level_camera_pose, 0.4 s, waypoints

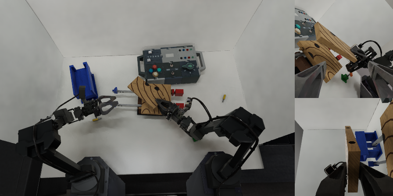R 43 808 324, -75 0 66, 0 100 0, 16. L -153 778 317, 92 0 38, 27 -71 -65, 67. Camera 1017, -1 92 39, 100 1 0
R511702331425500566500600500016 L462694329592500538527429435067

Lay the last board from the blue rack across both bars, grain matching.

R496708330464501593501600500000 L455691334593500538536471412067
